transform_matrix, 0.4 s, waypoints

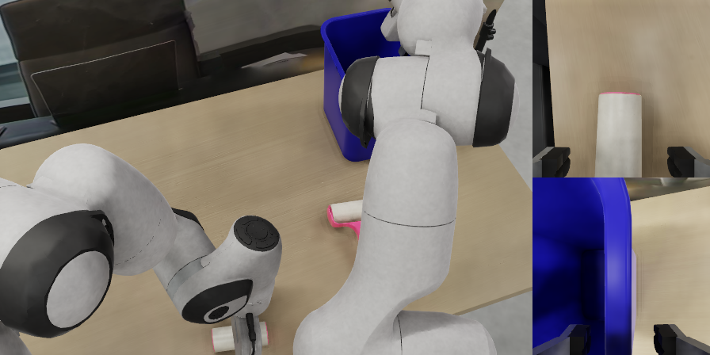R 601 -580 215, 0 24 -97, -6 -97 -24, 46. L 198 -63 61, -8 16 -98, 98 -15 -11, 69. Camera -190 12 1098, 54 -18 -82, -31 -95 0
right matrix: 0.998 -0.057 -0.004 0.601 -0.054 -0.969 0.239 -0.580 -0.018 -0.239 -0.971 0.215; gripper: 0.046
left matrix: 0.169 0.982 -0.083 0.198 0.974 -0.154 0.164 -0.063 0.148 -0.109 -0.983 0.061; gripper: 0.069

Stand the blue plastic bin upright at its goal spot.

right matrix: 0.998 -0.059 0.011 0.599 -0.060 -0.973 0.223 -0.576 -0.002 -0.223 -0.975 0.214
left matrix: 0.152 0.983 -0.105 0.193 0.979 -0.135 0.154 -0.062 0.137 -0.126 -0.982 0.030; gripper: 0.071
